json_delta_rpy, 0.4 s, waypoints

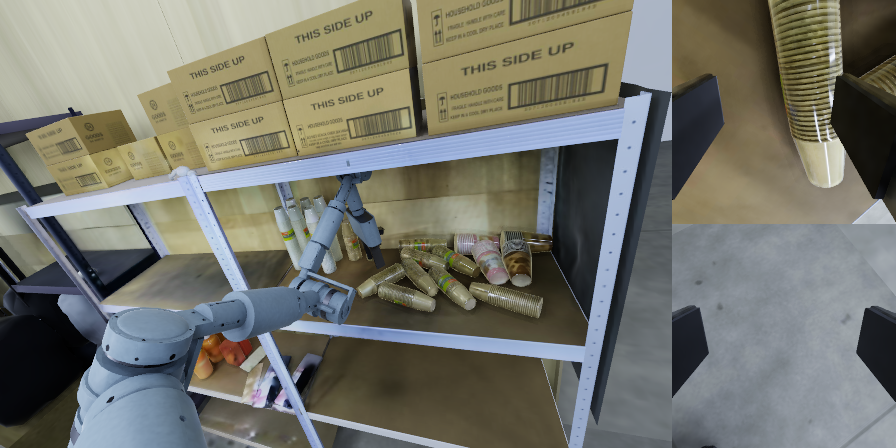R 563 -420 -287, 57 -2 -82, 0 -100 3, 88. L 638 673 91, 10 -6 -99, -34 -94 3, 61. Base. Head 55 32. Camera 145 33 613, 47 78 -41, 77 -59 -24

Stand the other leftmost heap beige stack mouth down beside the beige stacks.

{"right": {"position": {"x": 0.1, "y": -0.3, "z": 0.2}, "rotation": {"roll": 0.1, "pitch": -0.1, "yaw": 0.0}}, "left": {"position": {"x": -7.6, "y": -14.0, "z": 0.5}, "rotation": {"roll": -9.9, "pitch": -0.8, "yaw": 10.8}, "grip": 0.69}, "base": {"forward": 0.0, "left": 0.0, "turn_left": -0.1}, "head": {"pan": -0.2, "tilt": 0.0}}
